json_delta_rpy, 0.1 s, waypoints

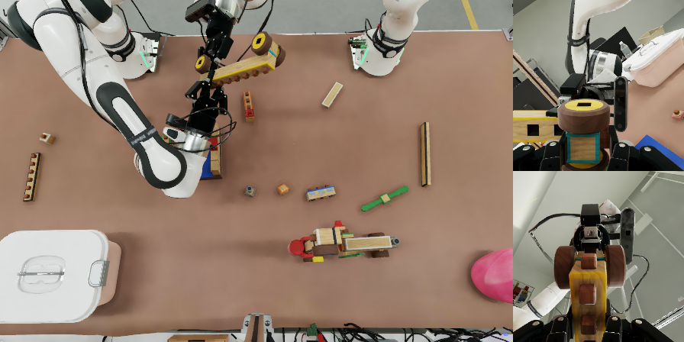R 315 -99 320, -90 31 31, 5 -63 78, 32. L 272 -128 299, 97 -20 -16, -26 -76 -60, 43. Camera 830 28 933, -35 -2 -94, 0 100 -2

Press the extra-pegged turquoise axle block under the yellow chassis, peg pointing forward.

{"right": {"position": {"x": -14.0, "y": 6.0, "z": 1.9}, "rotation": {"roll": 0.0, "pitch": -0.1, "yaw": 0.9}, "grip": 0.00}, "left": {"position": {"x": 23.5, "y": 10.1, "z": -1.9}, "rotation": {"roll": 0.1, "pitch": 0.0, "yaw": 1.5}, "grip": 0.03}}
